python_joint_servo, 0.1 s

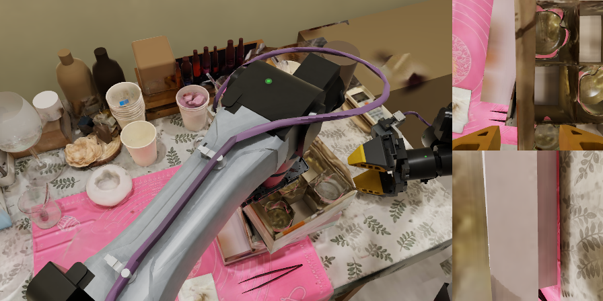R joints -31 113 62 -67 -69 -36, 304 -273 88, 33 89 -32, 0 -34 -94, 92. L joints -55 118 125 -87 -13 -66, 273 -48 208, 27 -1 -96, 21 -98 7, 32. Camera 14 77 693, 55 -17 -82, -30 -95 0
right.servo_j([-0.544, 1.974, 1.084, -1.162, -1.196, -0.629])
right.gripper.move(0.092)
left.servo_j([-0.952, 2.056, 2.179, -1.526, -0.223, -1.147])
left.gripper.move(0.032)

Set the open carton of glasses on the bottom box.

right.servo_j([-0.546, 1.964, 1.085, -1.175, -1.196, -0.635])
right.gripper.move(0.093)
left.servo_j([-0.950, 2.076, 2.179, -1.559, -0.283, -1.153])
left.gripper.move(0.031)
